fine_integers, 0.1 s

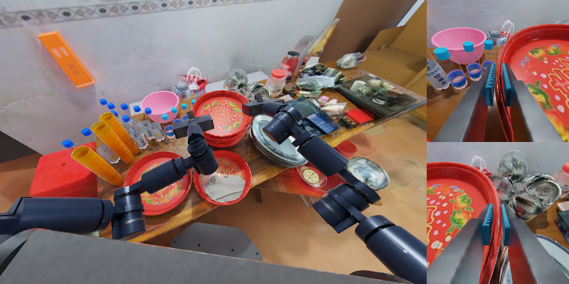R 787 -105 244, 81 32 -49, 37 -93 1, 10. L 672 178 222, 86 29 -41, 36 -93 12, 9. Base. Head 7 53. Camera 154 11 715, 61 7 -79, 12 -99 0
78658,-10485,24369,-25221,-4922,-14726,1023,67213,17770,22204,-24939,-5672,-16407,942,0,0,0,1178,9170

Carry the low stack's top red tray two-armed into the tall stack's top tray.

78733,-10455,24188,-25221,-4922,-14726,0,67237,17776,21942,-24951,-5709,-16419,0,-6,6,1,1177,9166
